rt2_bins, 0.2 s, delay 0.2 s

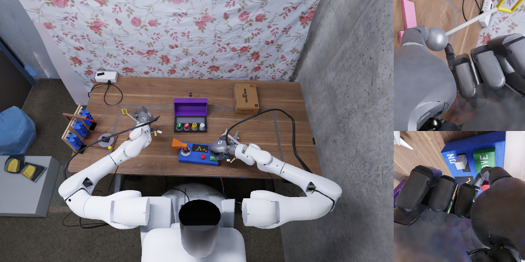R 381 -107 78, 0 -1 -100, -85 -52 0, 0, tips -48 -160 222, -50 -164 224, -21 -142 134, -1 -145 130, 17 -145 120. L 546 319 160, 19 76 -62, 98 -14 13, 33, tips -77 146 216, -79 194 217, -35 150 115, -16 152 116, 7 158 113. Camera -142 16 1306, 49 -2 -87, 0 -100 2

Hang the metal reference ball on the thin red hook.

0 128 128 128 128 128 128 255 128 128 128 128 128 128 128 128 128 128 128 128 128 128 128 121 150 129 148 121 125 255 128 128 128 128 128 128 128 128 128 128 128 128 128 128 128
